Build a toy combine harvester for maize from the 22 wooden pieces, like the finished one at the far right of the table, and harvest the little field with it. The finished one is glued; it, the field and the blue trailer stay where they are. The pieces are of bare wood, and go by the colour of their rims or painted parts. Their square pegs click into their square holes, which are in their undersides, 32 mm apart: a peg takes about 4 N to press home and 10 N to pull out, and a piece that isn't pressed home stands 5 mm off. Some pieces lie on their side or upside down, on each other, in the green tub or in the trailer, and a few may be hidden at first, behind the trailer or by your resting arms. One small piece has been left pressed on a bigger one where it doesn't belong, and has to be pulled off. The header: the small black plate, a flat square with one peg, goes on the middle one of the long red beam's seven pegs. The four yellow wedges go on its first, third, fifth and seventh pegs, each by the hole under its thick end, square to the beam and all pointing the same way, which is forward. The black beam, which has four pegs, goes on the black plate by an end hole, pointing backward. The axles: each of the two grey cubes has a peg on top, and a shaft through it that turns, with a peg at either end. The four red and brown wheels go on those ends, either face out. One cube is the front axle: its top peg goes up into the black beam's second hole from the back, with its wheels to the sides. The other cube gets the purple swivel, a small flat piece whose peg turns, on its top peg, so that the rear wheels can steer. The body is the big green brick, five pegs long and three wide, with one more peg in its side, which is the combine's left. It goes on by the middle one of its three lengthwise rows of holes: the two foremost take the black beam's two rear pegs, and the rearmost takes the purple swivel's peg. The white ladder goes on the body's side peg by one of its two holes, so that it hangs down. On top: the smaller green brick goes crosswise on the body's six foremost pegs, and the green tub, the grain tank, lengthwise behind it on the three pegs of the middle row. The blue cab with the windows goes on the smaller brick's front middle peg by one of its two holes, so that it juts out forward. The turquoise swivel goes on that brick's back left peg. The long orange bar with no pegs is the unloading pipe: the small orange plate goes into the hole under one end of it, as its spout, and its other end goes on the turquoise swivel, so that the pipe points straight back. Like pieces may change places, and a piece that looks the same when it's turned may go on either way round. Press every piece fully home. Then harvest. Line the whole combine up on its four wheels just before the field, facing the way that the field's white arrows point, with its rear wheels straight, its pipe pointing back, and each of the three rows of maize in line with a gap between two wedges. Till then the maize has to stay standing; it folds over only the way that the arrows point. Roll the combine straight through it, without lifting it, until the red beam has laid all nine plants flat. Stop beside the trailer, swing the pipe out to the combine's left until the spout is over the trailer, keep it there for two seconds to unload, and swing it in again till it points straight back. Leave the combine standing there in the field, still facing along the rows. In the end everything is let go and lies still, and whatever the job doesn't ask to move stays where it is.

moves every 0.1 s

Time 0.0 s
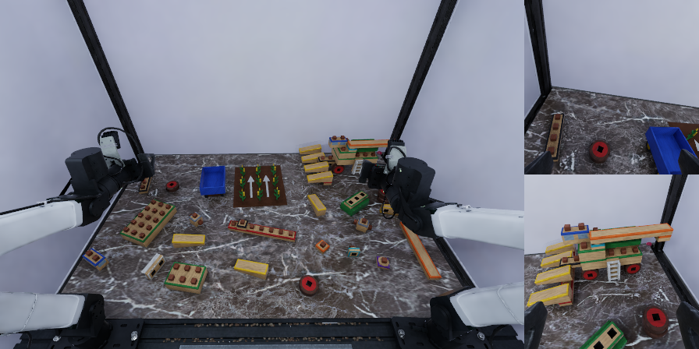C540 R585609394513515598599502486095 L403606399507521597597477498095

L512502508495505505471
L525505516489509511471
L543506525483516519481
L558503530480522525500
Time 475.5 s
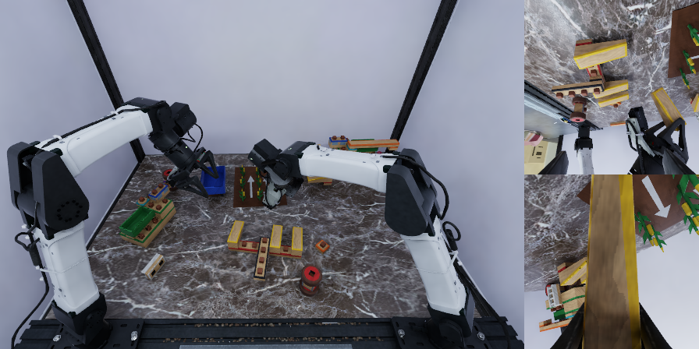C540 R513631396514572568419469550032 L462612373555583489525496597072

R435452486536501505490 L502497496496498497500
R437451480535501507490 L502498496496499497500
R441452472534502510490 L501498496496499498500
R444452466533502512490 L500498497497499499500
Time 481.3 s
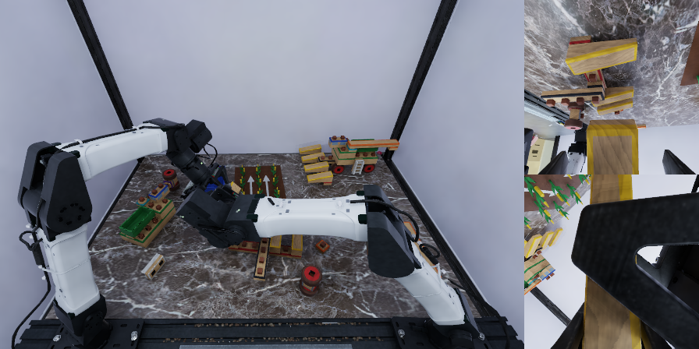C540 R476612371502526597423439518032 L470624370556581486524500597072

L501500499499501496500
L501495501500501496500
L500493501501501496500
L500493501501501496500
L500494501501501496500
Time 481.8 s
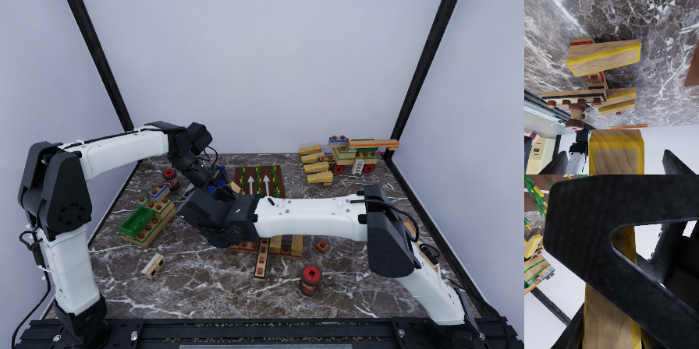C540 R476612371502526597423439518032 L470625370557581485525501597072

L500494501500500497500
L500494501
L499495501
L499495501
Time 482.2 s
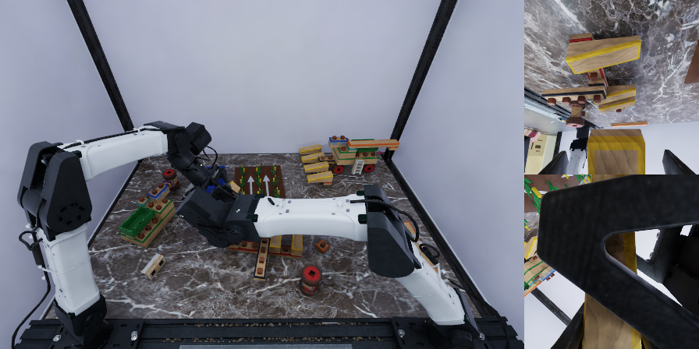C540 R476612371502526597424438518032 L470625370559579484525501597072

L499496501
L500496501
L500496501
L499495501501500500500
L498494501502500501500
L498494501
L498494501
L498494501
L498494501
L498494501
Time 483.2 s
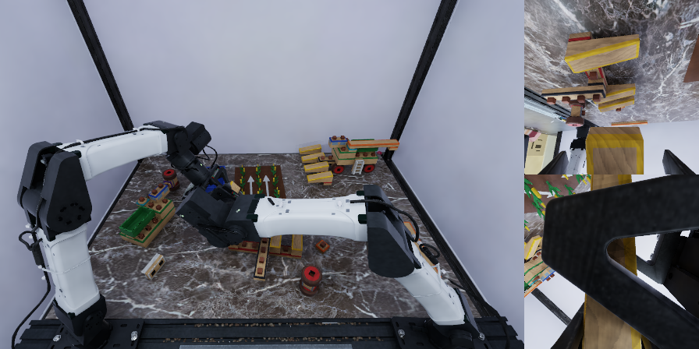C540 R476612371502526597424437518032 L470624370559579485525500597072

L499495501
L499498500
hold
hold
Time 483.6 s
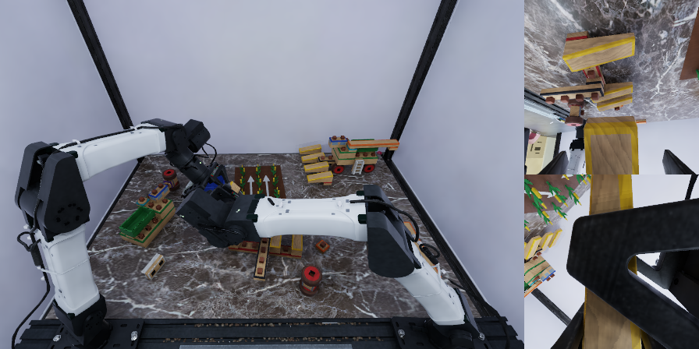C540 R476612371502526597424437518032 L470623371559580486525498597072

hold
hold
L500501499499500500460
L500501499499500500460
L500501500499500500460
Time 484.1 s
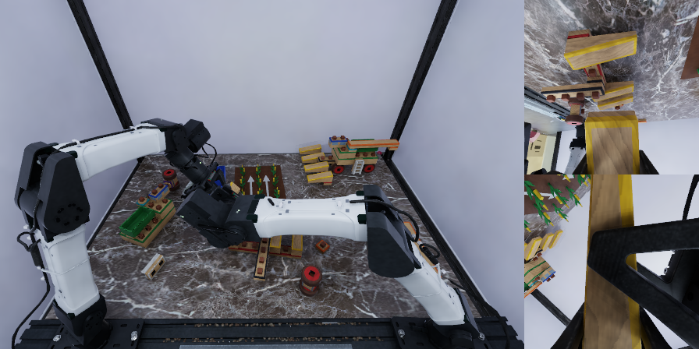C540 R476613371502526596424438518032 L470623370559579486525499597034

R501498500 L499502501500500501467
R501498500 L499502502501500501470
R501498500 L499502502501500501470
R501498500 L499502502501501501470
R501498501 L499502502
L499502502
L499502502
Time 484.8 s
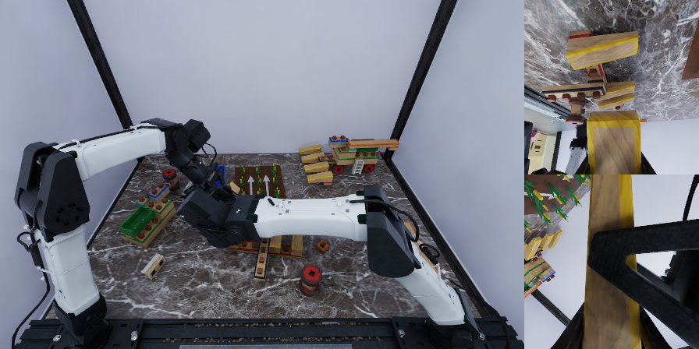C540 R476612371501526596424438518032 L470622370559580486525499597031

L500502502
L500502502
L500502502
L500503501
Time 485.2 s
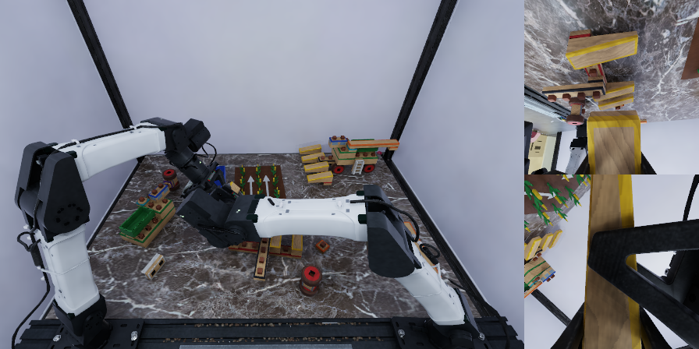C540 R476612371502526597424437518032 L470622370559580486525499597031

L499504501
L499504501
L499504500
L499504500
L499504500
L499504500
L499503500
L499503500
L499503500
L499503500
L499503500
L499503500
L499502500
L499502500
L498502500
L499502500
L499502500
hold
R499499500500500500514
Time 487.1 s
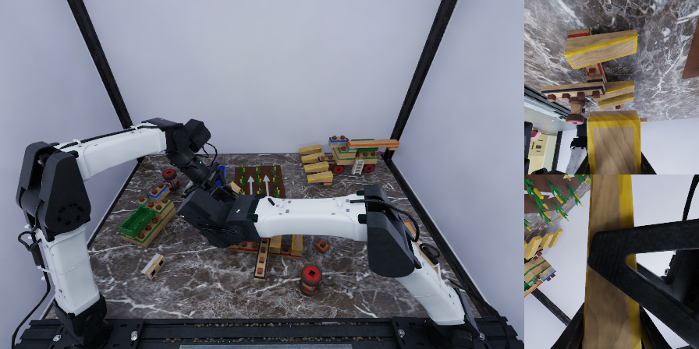C540 R476612371502526597424438518032 L471622370559579485525499597031

R499499500500500500511
R499499500500500500511
L501499498497498499490
L502497498496497498490
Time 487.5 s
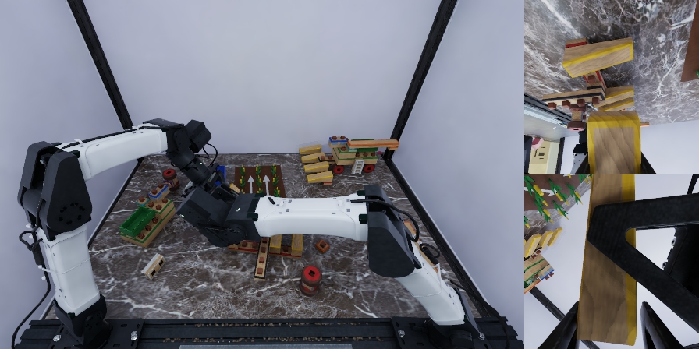C540 R476612371502526596423439518042 L470624371557581486528496596031

L502496497496497498490
R499497483 L502496497497497498490
R499492466 L503496497497497498490
R519487475493504512500 L502497497497498498490
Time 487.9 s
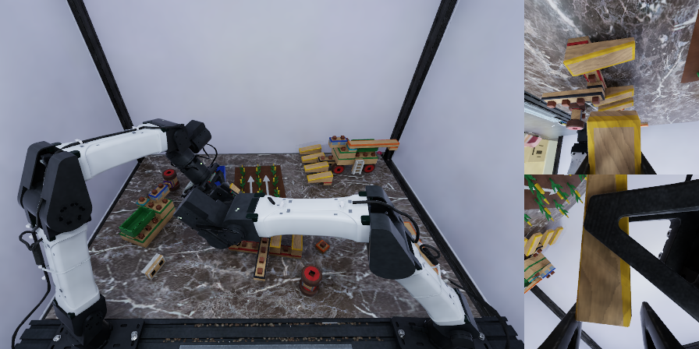C540 R476610368502527596423439519042 L470624370557581485526499597031

R539486489486508521500 L502496498
R561489510479513530500 L503500501504504501490
R576487523475517536500 L506502501508509503490
R582492523473520539500 L508505502514516506490
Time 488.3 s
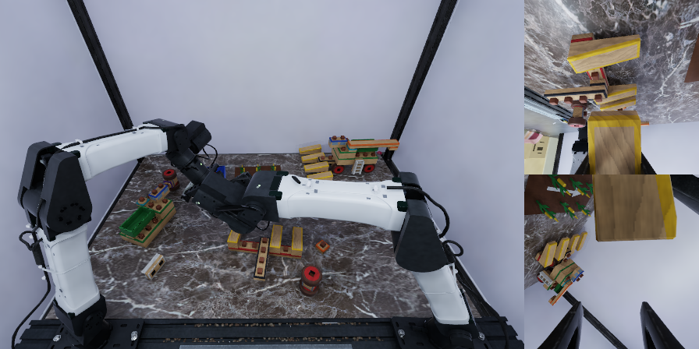C540 R493604370505542591443426537042 L470624369557581484528499596031

R577502514472521540500 L511508503518522509490
R569515499471520538500 L514511505523529511490
R565523490471520538500 L513514506526533514490
R562525481471522537500 L512515506527537516490
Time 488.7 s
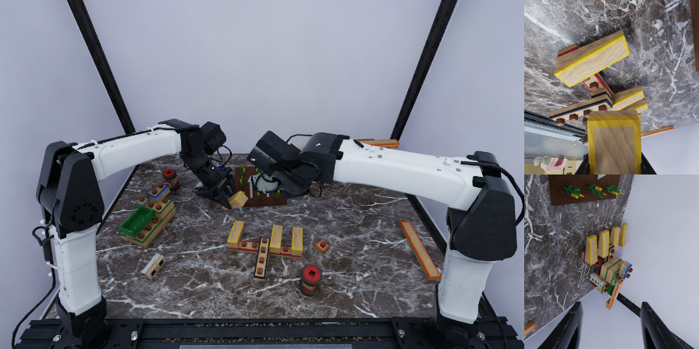C540 R517602373504562578482424562042 L476627369547587486551486585031

R561524477471524538500 L511515507528539517490
R557522471472526538500 L510513508528541517490
R554525465472526537500 L509513508528542518490
R548528458471527536500 L508512508527542518490
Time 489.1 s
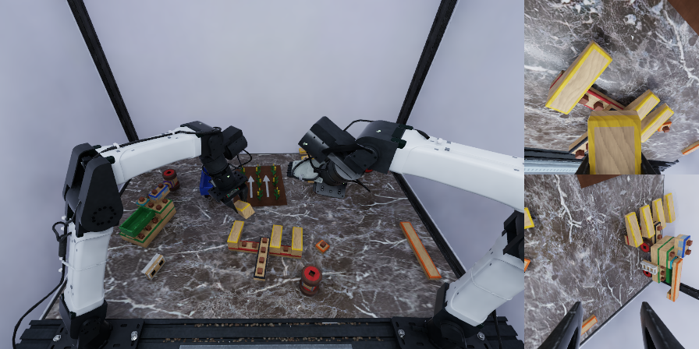C540 R538604368498578563525439576042 L481631368531595492580479557031

R544529455471528535500 L509512508526543519490
R537531453471528534500 L510514508525543519490
R533531451471528533500 L511516509525543520490
R523529454474524528500 L510528509523541519490
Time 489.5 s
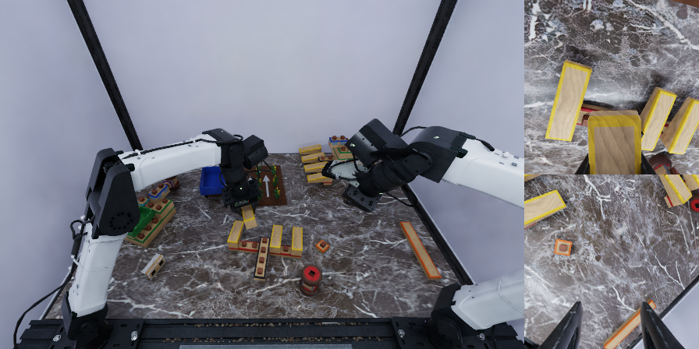C540 R553609356487587548561469573042 L486637367516599501597485518031

R515526459476521525500 L509538510522539519490
R507524466479516520500 L506539512518529515490
R504523472481514516500 L503538513515521511490
R500520479485509511500 L504528513512513506490
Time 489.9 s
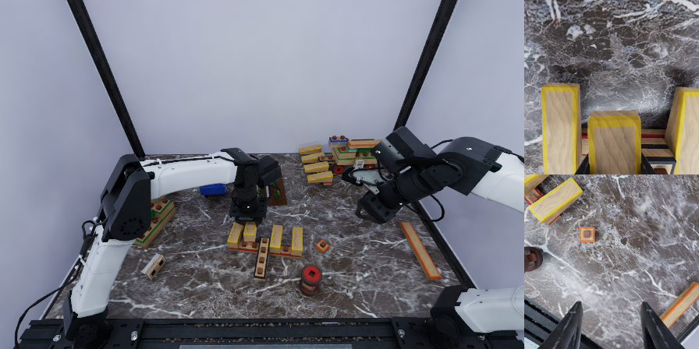C540 R558612348478590539576490564042 L487648365504600508600496491031

R497516485489505507500 L505517512510508503490
R496514490491502504500 L508510509509506502490
R496513492493501503500 L509509505508505502490
R497513492493501502500 L505508504506504503490
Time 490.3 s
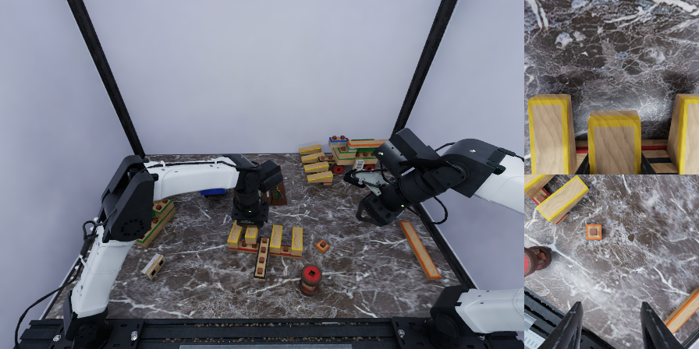C540 R558612347476590537578495563042 L489650366505599512599496488031

R497513493493501502500 L502508505506503503490
R497511494495501502500 L500506508505503503490
R498507497497501501500 L500505508506503503490
R498504499 L500503508506503503490
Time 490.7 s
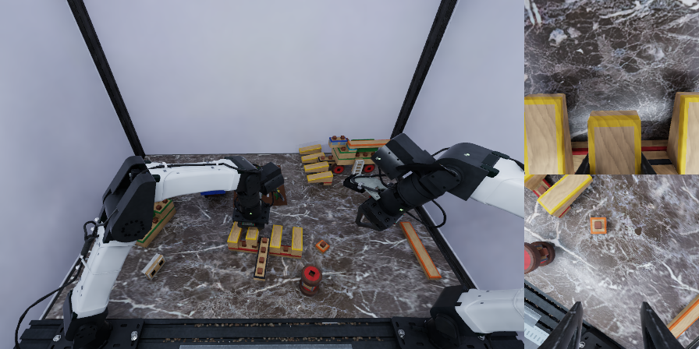C540 R558616345476591532579499562042 L490651366505599512599496487031

R498500501 L500503508506503503490
R498499501 L500503507505502503490
R499499501 L500503504503502502490
R499499502 L500502502
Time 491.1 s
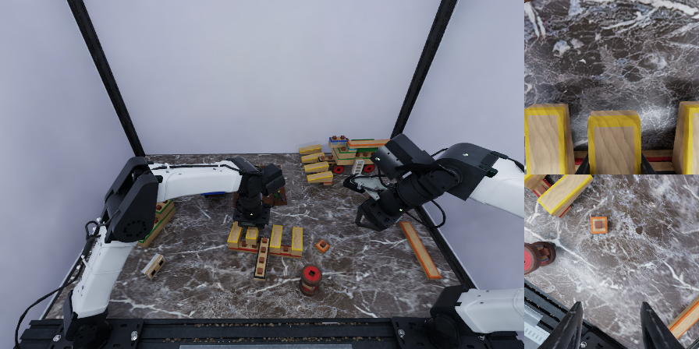C540 R558616345476592532579499561042 L489653367503599516599499485031

R499499502
R499499502
R499499501
R499499501
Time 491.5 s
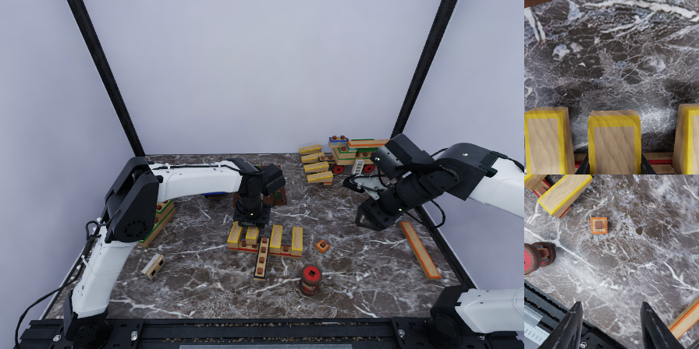C540 R558616345476592532579499561042 L490653368503599517599500484031

hold
hold
L501498499
L501498499
L501498499
L501498499
L501498499
L501498499
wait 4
L501500499
L502501498
L504502498
L504504497
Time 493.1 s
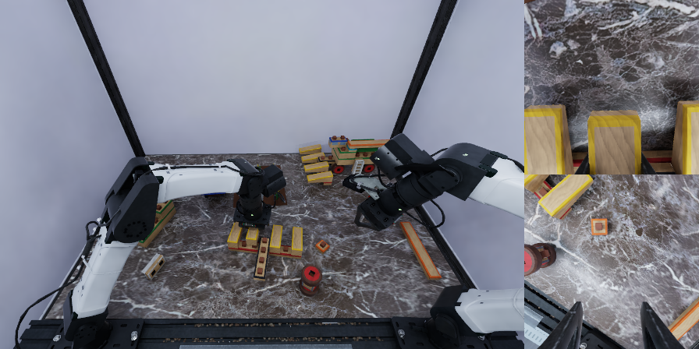C540 R557616345476591532579499561042 L490653367503599516599500484031

L505505497
L505506498
L504506499
L503506500
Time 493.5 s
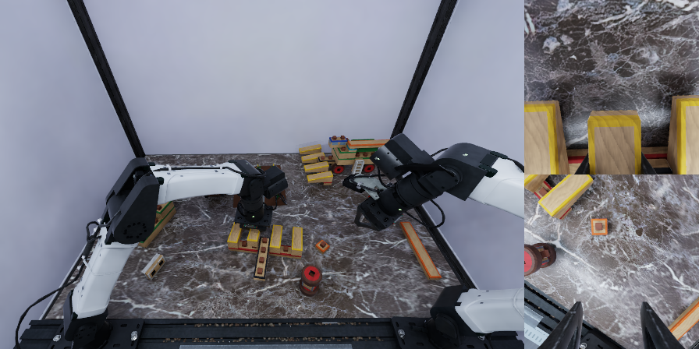C540 R557616345475591532579499561042 L491653366503599516599500483031

L502506501
L502506502
L502506502
L502506502
L502506502
L502505502
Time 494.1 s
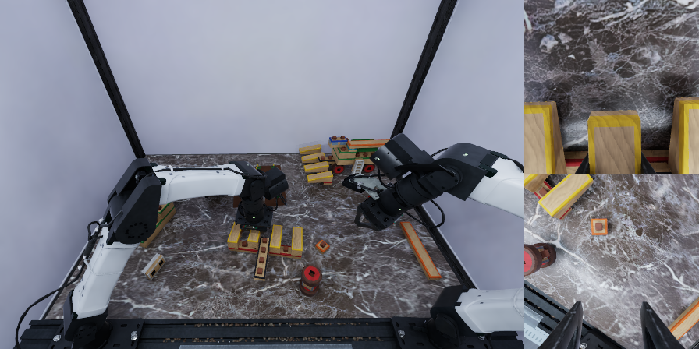C540 R557616345475591532579499561042 L491654366503599516599500484031

L501502502
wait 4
L500500501
L500502501
L500502500
hold
hold
L500502500
L500502501
L500502500
hold
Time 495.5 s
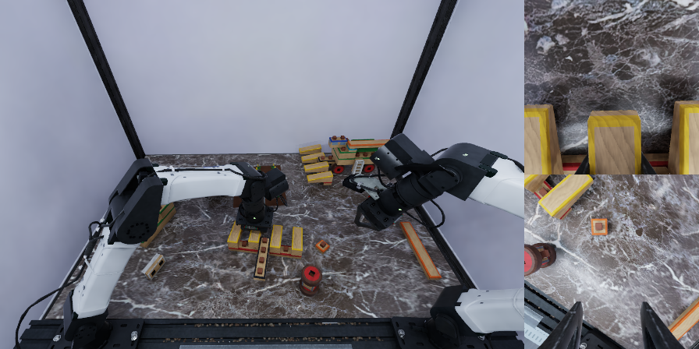C540 R557616345475591532579499561042 L492655366503599516599499484031

hold
hold
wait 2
L499502500
L499504500
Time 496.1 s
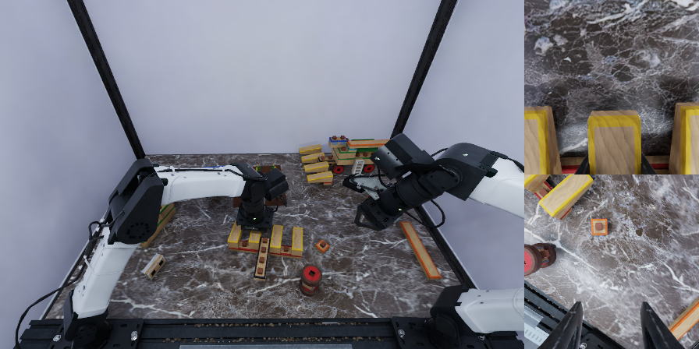C540 R557616345475591532579499561042 L492655366504599517599499484031

L499504500
L499503500
L499503500
L499503500
L499503500
L499503500
L499503500
L499503500
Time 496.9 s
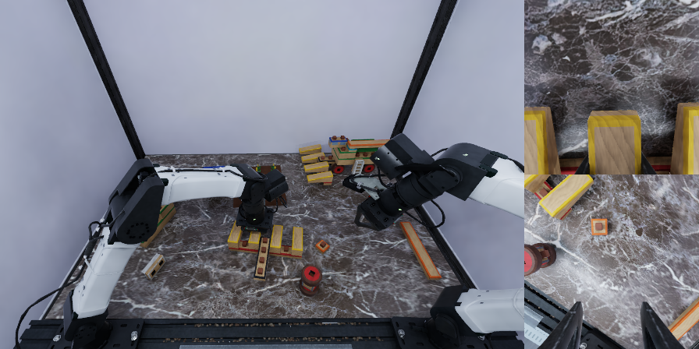C540 R557616345475591532579499561042 L492656366504599516599499484031

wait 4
L500500500
L500501500
L500502500
L500503500499499501490
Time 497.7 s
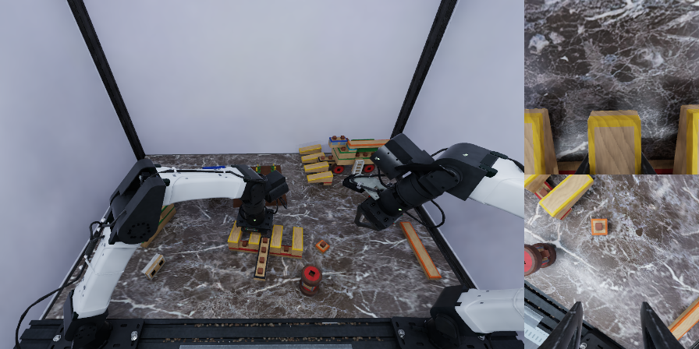C540 R557616345475591532579499561042 L492657366503599516599499484031

L498508499499499502490
L496514498498499503490
L493520496497500505490
L491526495496500506490
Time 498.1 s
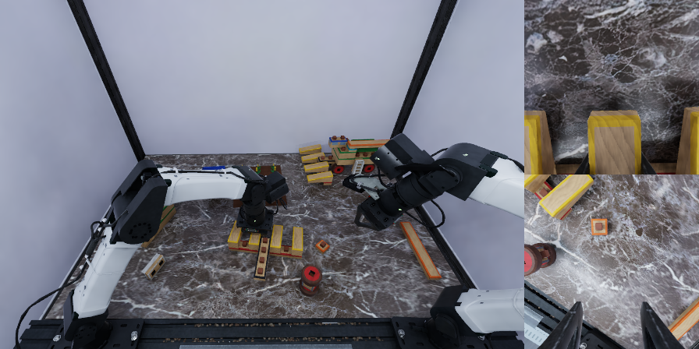C540 R557616345475591532579499561042 L492658366503599516599500485031

L492523495496500506490
L492520495497500505490
L492520494497500505490
L492520494497500505490
L496507497498500503490
L500494500500500500490
L500494500
L500495500
L500495500
L500495500
L500495500
L500495500
L500495500
L500495501
L501495501
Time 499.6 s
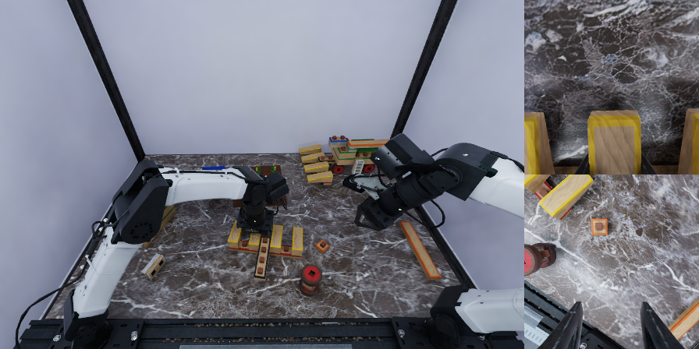C540 R557616345475591532579499561042 L491658366502599515599500485031

L501495501
L502496501
L502497501
L501497501
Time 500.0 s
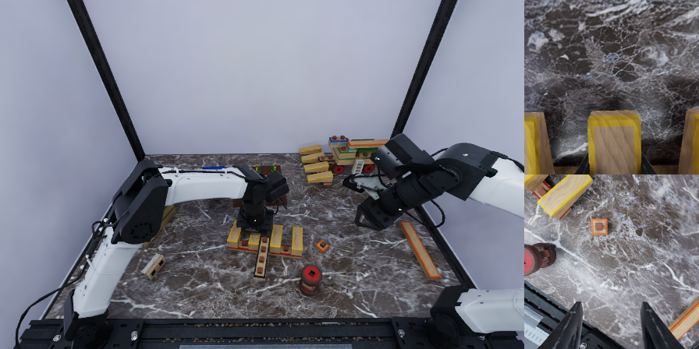C540 R557616345475591532579499561042 L491658366502599515599501485031

L501498501
L501498501
L501498501
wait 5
L500501500501500499528
L500502500501500499528
L500503500500500499526
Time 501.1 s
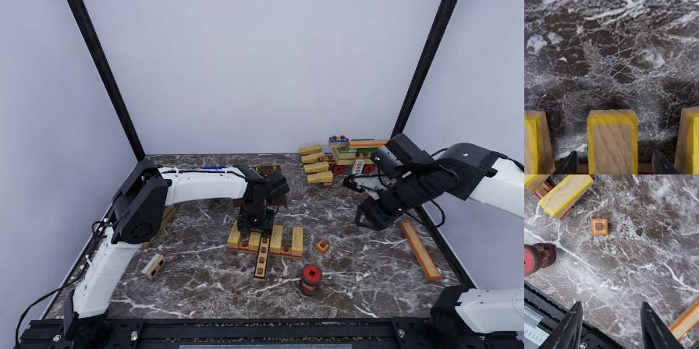C540 R557616345475591532579499561042 L492657366503599516599500485057

L499503499
L497483495
L497463492
L501437493499502501500
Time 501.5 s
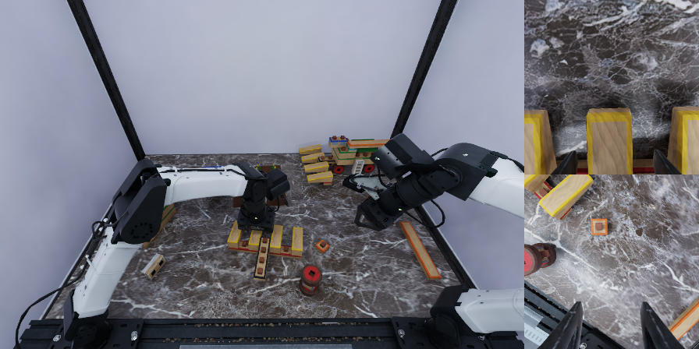C540 R557616345475591532579499561042 L493653367503599516599499485057

L503418494499505502500
L482417493497509504500
L455436487493513510500
L421474479488515517500
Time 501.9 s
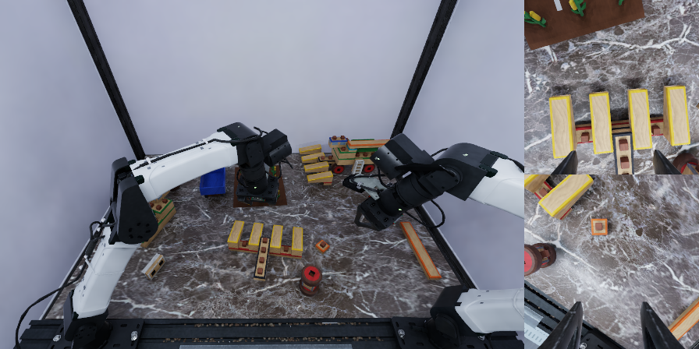C540 R557616345475591532579499561042 L493626368509598519597495478057

L406484479488516516500
L402487477490516510500
L408487473492517505500
L418498466493518503500
